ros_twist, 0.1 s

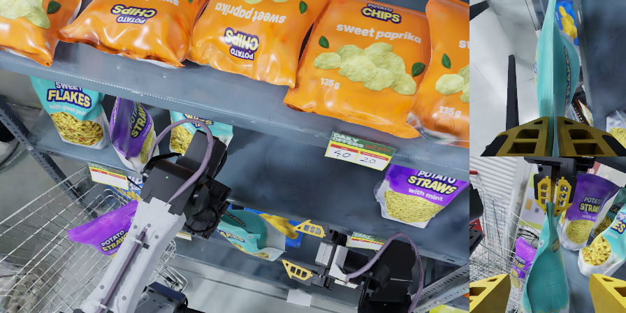R 175 -7 189, 9 100 -4, 94 -7 34, 58. L 191 151 198, 19 -19 -96, 94 -25 23, 4. Camera -92 34 1059, 43 12 -89, 27 -96 0

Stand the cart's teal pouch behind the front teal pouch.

right_twist: {linear: {x: 0.000, y: 0.000, z: 0.000}, angular: {x: 0.00, y: 0.00, z: 0.00}}
right_gripper: {position: 0.058}
left_twist: {linear: {x: -0.003, y: 0.002, z: 0.008}, angular: {x: 0.03, y: -0.03, z: 0.02}}
left_gripper: {position: 0.000}
